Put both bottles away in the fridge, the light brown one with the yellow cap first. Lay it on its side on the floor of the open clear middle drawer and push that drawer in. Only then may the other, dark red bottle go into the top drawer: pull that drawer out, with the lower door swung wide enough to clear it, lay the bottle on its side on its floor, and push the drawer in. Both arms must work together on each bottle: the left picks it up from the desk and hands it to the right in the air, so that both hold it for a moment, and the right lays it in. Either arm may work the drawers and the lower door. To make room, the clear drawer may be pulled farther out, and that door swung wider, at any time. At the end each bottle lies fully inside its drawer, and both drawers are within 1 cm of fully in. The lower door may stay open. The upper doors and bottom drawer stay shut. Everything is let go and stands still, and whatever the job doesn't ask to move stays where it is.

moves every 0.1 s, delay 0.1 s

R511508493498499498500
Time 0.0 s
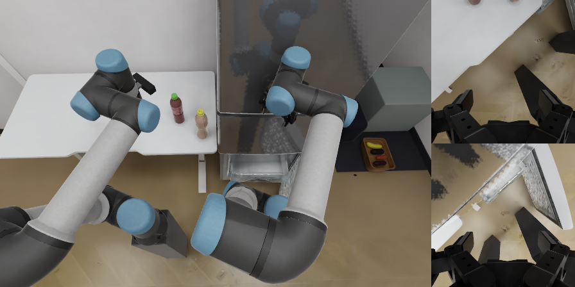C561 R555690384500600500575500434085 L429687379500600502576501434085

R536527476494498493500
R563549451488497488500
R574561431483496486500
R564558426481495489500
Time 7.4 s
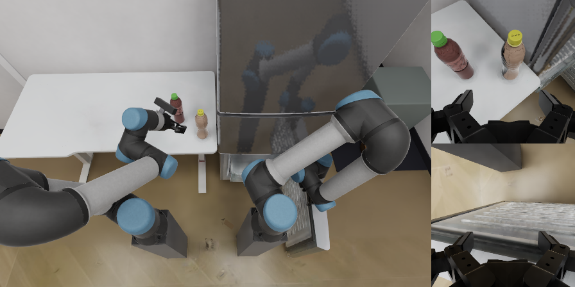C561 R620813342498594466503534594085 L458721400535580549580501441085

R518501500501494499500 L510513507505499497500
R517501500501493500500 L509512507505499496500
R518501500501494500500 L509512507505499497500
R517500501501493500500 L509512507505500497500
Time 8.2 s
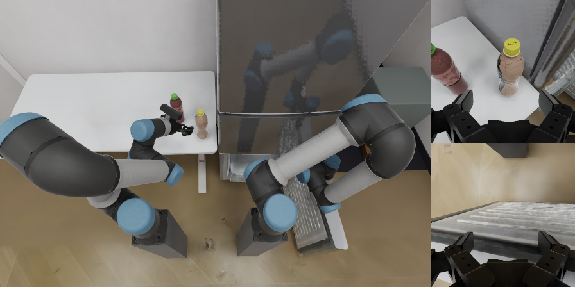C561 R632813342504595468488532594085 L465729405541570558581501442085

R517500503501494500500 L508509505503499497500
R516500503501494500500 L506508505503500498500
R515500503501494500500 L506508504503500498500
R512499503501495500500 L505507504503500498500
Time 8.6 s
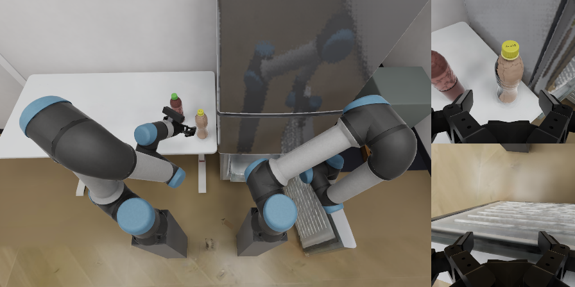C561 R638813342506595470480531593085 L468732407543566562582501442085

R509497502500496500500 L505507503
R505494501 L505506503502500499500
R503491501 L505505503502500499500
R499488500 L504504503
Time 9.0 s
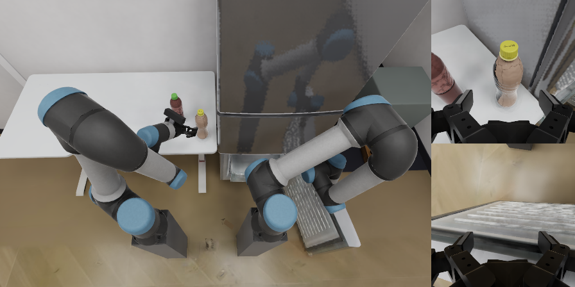C561 R640812343507595470476531592085 L469734408544564563582501443085

R497488499 L503504502501499499500
R496490499 L502503502
R497491499 L503502502
R496491499 L502502502501500499500
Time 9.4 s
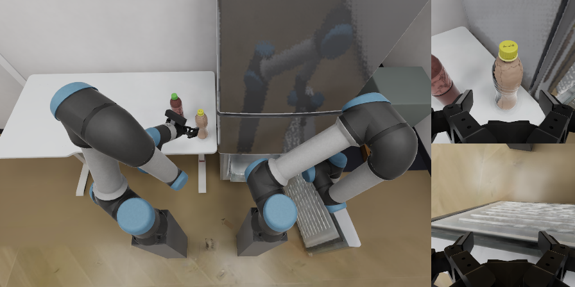C561 R639808342507595470476531592085 L470735409544562565582501443085

R496491499 L502502501
R496493499 L501502501
R497494500 L501501501
R497494500 L501501501
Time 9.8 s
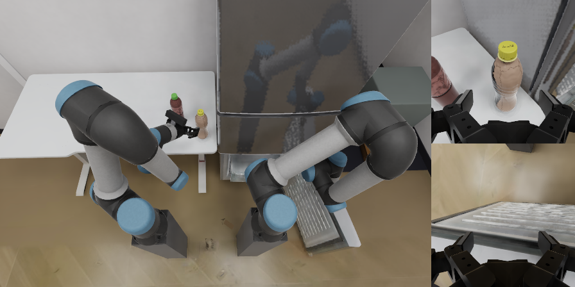C561 R638806342507595470476531592085 L471736409545561565582500443085

R498493500 L501502501
R498494499 L501501501501500499500
R498495500 L501501501
R498496500 L501501501
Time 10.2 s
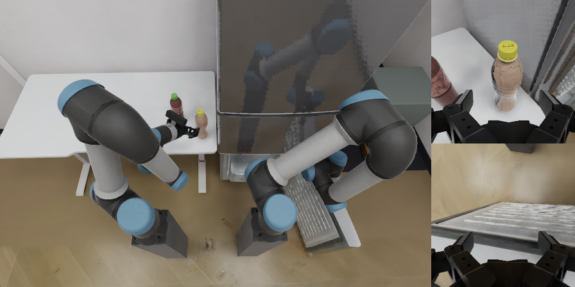C561 R637804342507595470476531592085 L471736410545561565582500443085

R498496500
R499497500 L501501501
R499498500 L502501501
L502502502501500499500
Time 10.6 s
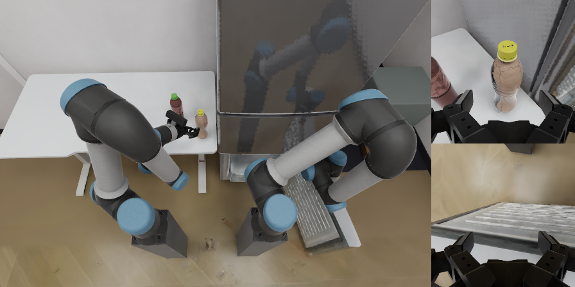C561 R637803342507595470476531592085 L471737410545561566582500443085

L502502502
L502502502
L502502501501500499500
L502502501
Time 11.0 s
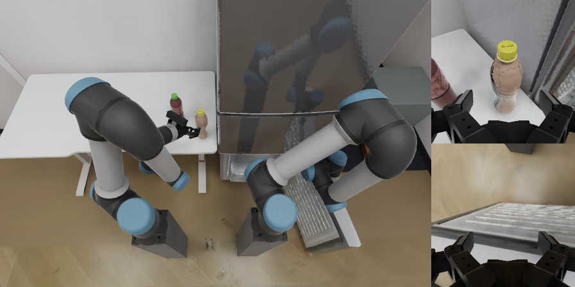C561 R636803342507595470476531592085 L472737410546560566582500443085

L502502502
L502502502501500500500
L502502502
L502502501502500499500
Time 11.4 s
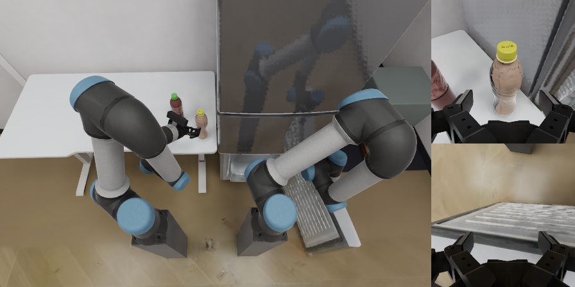C561 R637803342507595470476531592085 L472738411546559567582500443085

L502502501
L502502500
hold
hold
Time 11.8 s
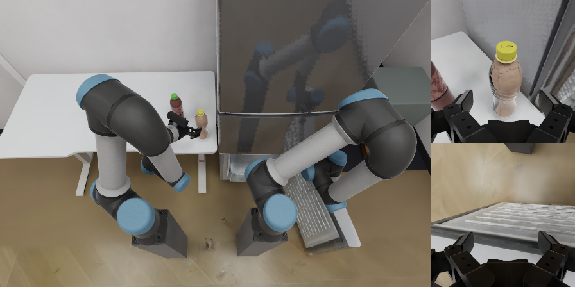C561 R636803342507595470476531592085 L473738411546557567582500443085

hold
hold
R499503502501501500500
R494512509504504502500
R486524518508509505500
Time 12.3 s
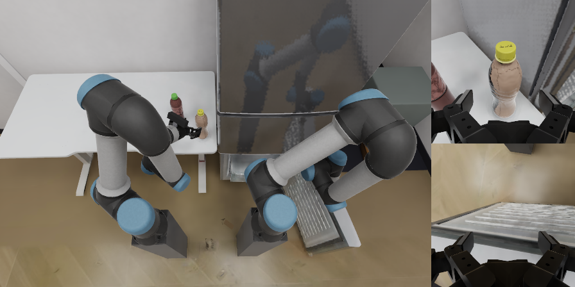C561 R636804343507596471477529593085 L473738411547557568582500443085

R477537529512514508500
R469546537514519511500
R460552544515524514500
R452554548516528518500
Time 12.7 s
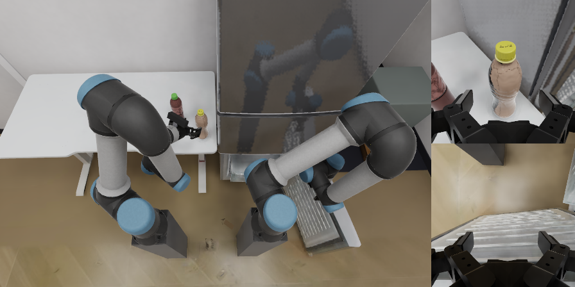C561 R626818355491599488496512599085 L473738411547557568582500443085

R444554551515531521500
R439551552514533525500
R435546552511535528500
R434540550509535530500
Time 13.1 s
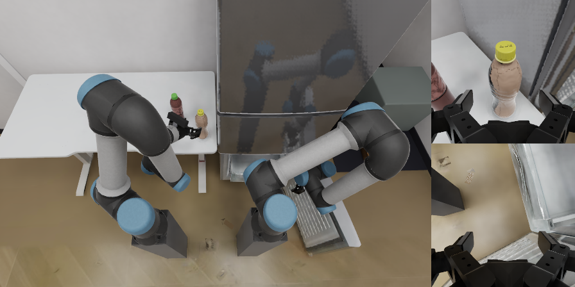C561 R609834372467594512530498595085 L473738411547557568582500443085

R435533546506535531500
R438527541504533532500
R443521535502531532500
R450516529500527531500
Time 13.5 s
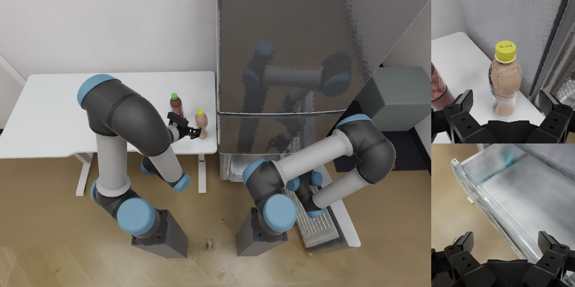C561 R587846390446574540567509574085 L473738411547557568582500443085

R457511523499523528500
R466508518498518524500
R475506512499513518500
R485504507499508511500
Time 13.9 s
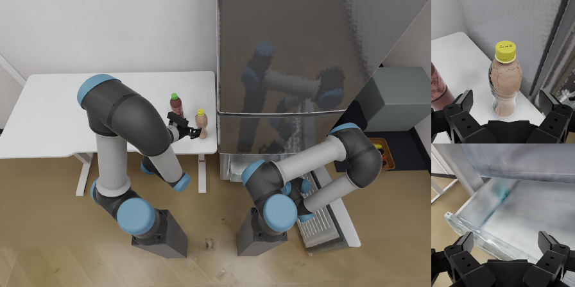C561 R572849398437554556577533554085 L473738411547557568582500443085

R494502503500504505500
R498502501
hold
hold
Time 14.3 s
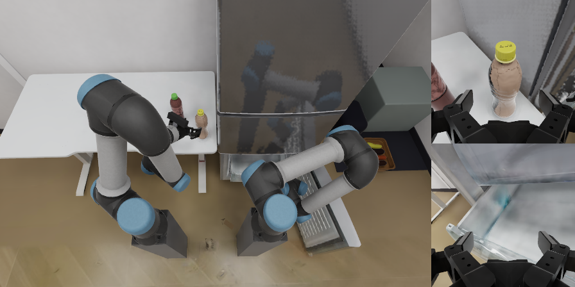C561 R570849400437549560577539550085 L473738411547557568582500443085

hold
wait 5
L506506509
L518521529
L528536546
